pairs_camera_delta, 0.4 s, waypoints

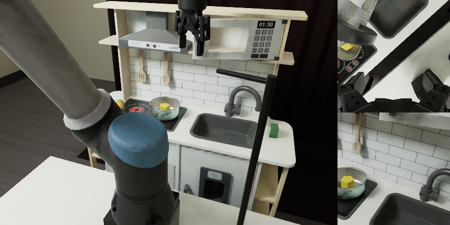R 62 -180 736, 0 88 48, 46 42 -78, 85. Camera 520, 1 -87 -49

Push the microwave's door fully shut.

position x=+6 y=-5 z=+1 rotation rx=+2.6 ry=-5.2 rz=-6.9 grip=-40
